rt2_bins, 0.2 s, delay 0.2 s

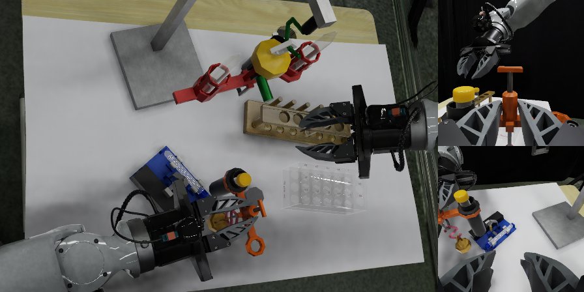R 339 -256 198, 7 79 -61, 99 -12 -4, 33. L 225 -143 184, 20 -98 6, -98 -20 0, 16. Camera 149 203 924, 22 -38 -90, -10 -93 37

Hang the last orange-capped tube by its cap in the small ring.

0 136 85 120 124 124 100 144 128 128 128 128 128 128 255
